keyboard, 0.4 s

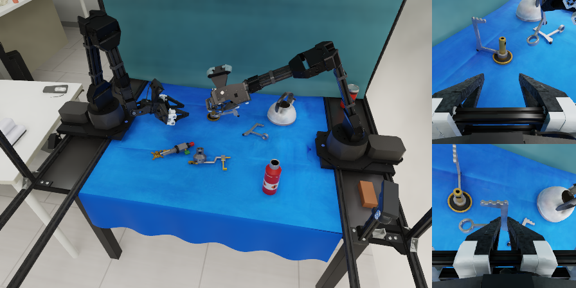R 56 662 900, 26 64 72, 95 -30 -7, 9. L -136 708 923, 87 30 38, 40 0 -92, 55. Camera 792, -1 70 71, 100 1 0

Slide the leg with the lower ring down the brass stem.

R> a8 r8 w15 i10 e11 j6 x9
